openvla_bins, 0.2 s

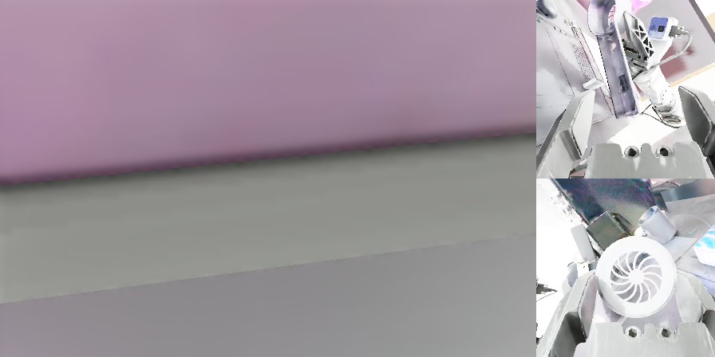R 78 11 467, 94 19 -27, -28 89 -35, 61. L 130 -56 584, -62 33 -71, -29 -94 -19, 71. Camera 394, 0 -84 -54

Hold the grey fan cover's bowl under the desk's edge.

128 126 128 126 130 119 62 126 129 129 128 126 137 214
